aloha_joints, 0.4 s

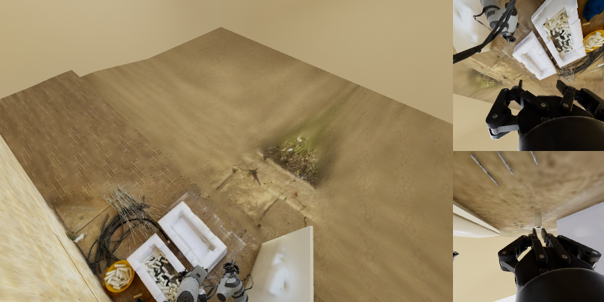R joints 106 54 -64 -134 -43 171 127, 501 -9 75, 74 -32 -60, 40 92 0, 19. L joints 0 -44 -6 -106 -1 92 -7, 348 233 689, 50 0 -87, -3 100 -1, 87. Camera 81 79 2026, 63 -5 -78, -7 -100 0
[-0.006, -0.767, -0.106, -1.855, -0.020, 1.601, -0.124, 0.99, 1.858, 0.937, -1.121, -2.343, -0.756, 2.984, 2.208, 0.21]

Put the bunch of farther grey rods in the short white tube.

[-0.006, -0.767, -0.106, -1.855, -0.020, 1.601, -0.124, 1.00, 1.810, 0.830, -1.120, -2.364, -0.735, 2.981, 2.160, 0.21]
